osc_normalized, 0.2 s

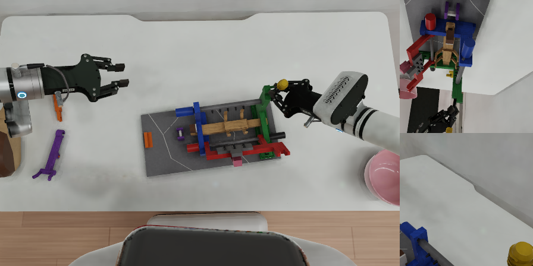R 387 -165 195, 54 58 -62, 77 -63 8, 15. L 388 169 298, 24 -87 -43, 96 28 -2, 28. Camera 145 3 861, 22 1 -98, -2 -100 -2

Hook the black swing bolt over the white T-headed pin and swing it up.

[0.051, 0.005, 0.011, -0.023, 0.225, -0.002, 0.59, 0.000, 0.000, 0.000, 0.000, 0.000, 0.000, 0.09]
